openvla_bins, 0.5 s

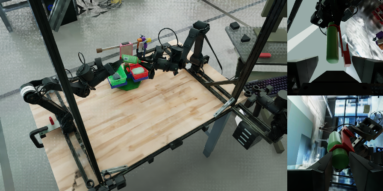R -16 -178 1120, -98 -14 -16, -21 66 72, 21. L -115 -176 1110, 80 -60 6, -17 -13 98, 67. Camera 1036, 0 -67 -74

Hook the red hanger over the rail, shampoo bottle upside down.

128 128 128 128 128 128 0 135 122 129 125 128 129 216
